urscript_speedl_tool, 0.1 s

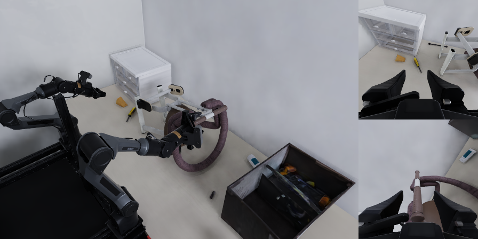R 79 656 825, 66 8 75, 13 97 -22, 74. L -415 725 1169, 56 56 61, 77 -8 -64, 51. Camera 953, 0 61 79, 100 0 0

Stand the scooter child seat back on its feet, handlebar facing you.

speedl(in_tool([-0.020, -0.001, 0.011, -0.01, -0.02, 0.01]), a=5) # right
rq_move(64) # right
speedl(in_tool([0.000, 0.000, 0.000, 0.00, 0.00, 0.00]), a=5) # left
rq_move(121) # left
